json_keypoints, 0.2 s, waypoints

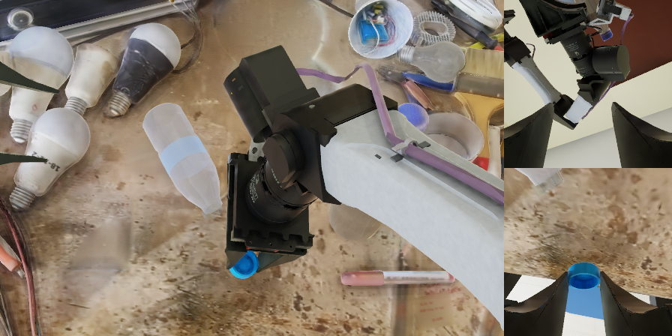R 247 -67 62, 13 19 -97, -4 -98 -20, 30. L 314 131 211, 4 -93 -36, 85 -16 50, 58. Camera -12 8 703, 49 -12 -86, -6 -99 10
{"right": {"points": [231.2, -89.9, 178.4, 247.6, -42.8, 66.4, 245.5, -91.8, 56.7]}, "left": {"points": [309.8, 242.9, 253.1, 347.3, 124.7, 230.2, 281.2, 137.0, 190.9]}}

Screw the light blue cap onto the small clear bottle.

{"right": {"points": [222.2, -98.1, 196.3, 256.2, -31.6, 101.9, 255.0, -48.6, 91.5]}, "left": {"points": [310.0, 242.1, 252.8, 348.0, 123.9, 230.1, 281.5, 136.1, 190.5]}}
